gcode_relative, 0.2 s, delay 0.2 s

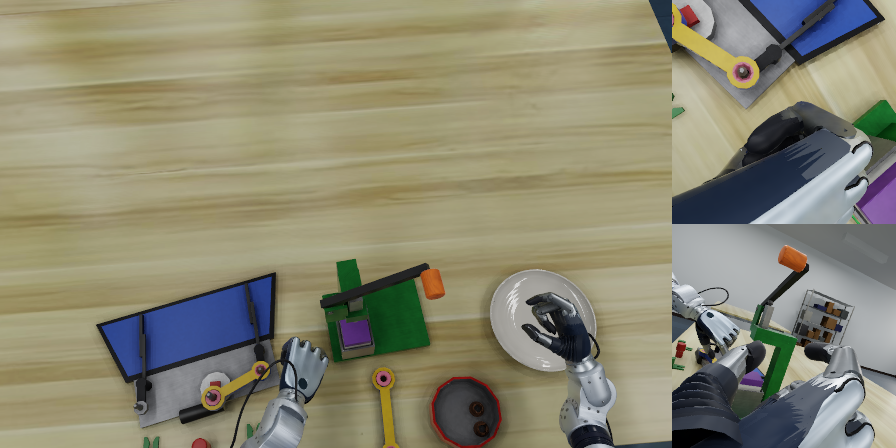R 288 -237 219, 17 94 29, 91 -26 33, 27, tips 12 75 136, 13 114 135, -1 78 86, -15 79 84, -29 84 78. L 260 114 87, 27 22 -94, 85 -51 12, 28, tips -6 79 133, -8 120 132, 4 82 83, 18 84 81, 32 88 73. Camera 71 45 1030, 43 0 -90, -5 -100 -2

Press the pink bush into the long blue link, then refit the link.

T1 G91 G1 X0.0 Y0.0 Z0.0 A0.0 B0.0 C0.0 S29.6
T2 G91 G1 X-12.1 Y-20.3 Z-5.8 A-0.3 B0.5 C-7.7 S31.9
